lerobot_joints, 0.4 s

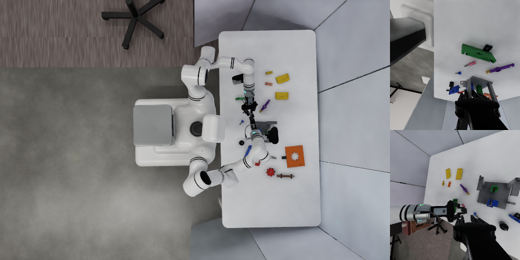R joints 46 128 -87 -89 -138 -100 212, 296 49 173, 0 52 -85, 19 -84 -51, 25. L joints -13 -106 92 85 108 80 65, 298 97 109, 12 -69 -72, 95 29 -13, 12. Camera -17 -50 2007, 0 3 -100, 100 -2 0
{"right_j1.pos": 46.4, "right_j2.pos": 128.0, "right_j3.pos": -87.4, "right_j4.pos": -89.4, "right_j5.pos": -138.2, "right_j6.pos": -100.5, "right_j7.pos": 212.4, "right_grip.pos": 42, "left_j1.pos": -12.7, "left_j2.pos": -105.8, "left_j3.pos": 91.6, "left_j4.pos": 85.4, "left_j5.pos": 108.1, "left_j6.pos": 80.5, "left_j7.pos": 64.5, "left_grip.pos": 20}

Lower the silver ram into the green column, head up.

{"right_j1.pos": 48.1, "right_j2.pos": 127.9, "right_j3.pos": -87.2, "right_j4.pos": -87.0, "right_j5.pos": -138.3, "right_j6.pos": -99.2, "right_j7.pos": 212.4, "right_grip.pos": 41, "left_j1.pos": -12.7, "left_j2.pos": -105.7, "left_j3.pos": 91.6, "left_j4.pos": 85.7, "left_j5.pos": 108.0, "left_j6.pos": 80.6, "left_j7.pos": 64.4, "left_grip.pos": 0}
